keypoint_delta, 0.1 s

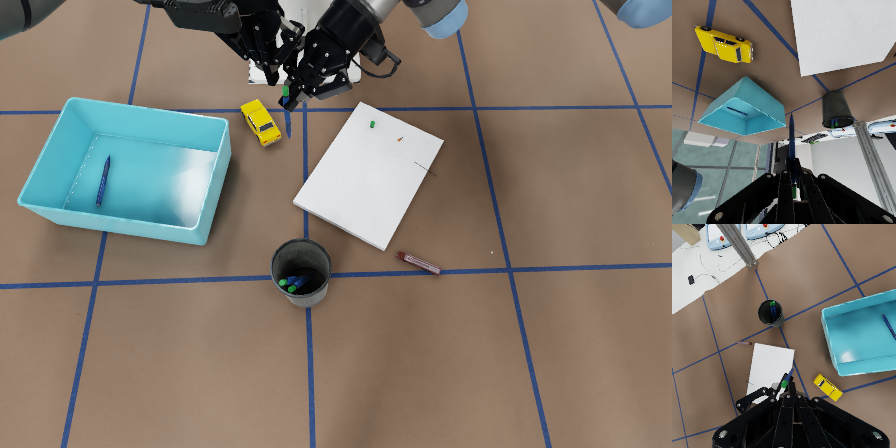R -69 486 451, 18 97 -13, -92 22 34, 0. L -48 542 452, -61 51 -60, 71 2 -71, 10. Camera 802, 4 91 41, 100 -5 0

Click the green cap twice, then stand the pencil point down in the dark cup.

R514497491484505509484502513 L502501501491496506506497491
